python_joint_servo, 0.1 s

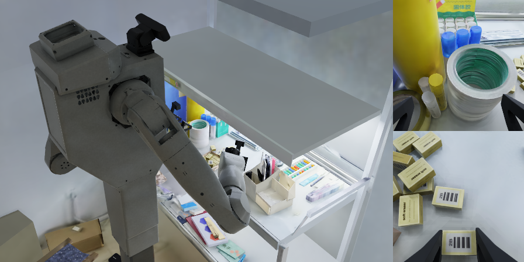R joints -21 -42 58 102 -55 -34 -19, 533 -60 19, 55 40 -73, 57 -82 -2, 33. L joints -32 3 2 -126 4 27 1, 435 243 128, 92 -1 -39, 0 -100 1, 89. Camera -546 -1255 1308, 47 68 -56, 82 -58 0
right.servo_j([-0.367, -0.739, 1.009, 1.777, -0.967, -0.592, -0.331])
right.gripper.move(0.033)
left.servo_j([-0.556, 0.058, 0.037, -2.195, 0.075, 0.473, 0.014])
left.gripper.move(0.089)

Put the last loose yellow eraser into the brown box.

right.servo_j([-0.369, -0.751, 0.985, 1.836, -0.996, -0.635, -0.365])
right.gripper.move(0.026)
